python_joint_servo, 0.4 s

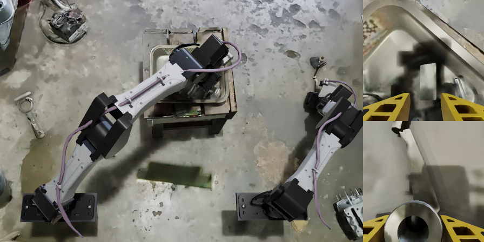R joints -40 188 122 8 -13 -22, 453 -646 -313, 54 -17 -82, -26 -96 2, 42. L joints -48 142 126 -46 1 0, 397 -125 58, 30 -34 -89, -74 -67 1, 28. Camera 1 5 976, 26 -5 -96, 0 -100 5
right.servo_j([-0.702, 3.284, 2.138, 0.135, -0.222, -0.384])
right.gripper.move(0.042)
left.servo_j([-0.830, 2.481, 2.191, -0.811, 0.018, 0.001])
left.gripper.move(0.028)

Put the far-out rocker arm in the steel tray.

right.servo_j([-0.645, 3.163, 1.851, 0.257, -0.263, -0.476])
right.gripper.move(0.000)
left.servo_j([-0.794, 2.341, 2.225, -0.933, 0.027, 0.012])
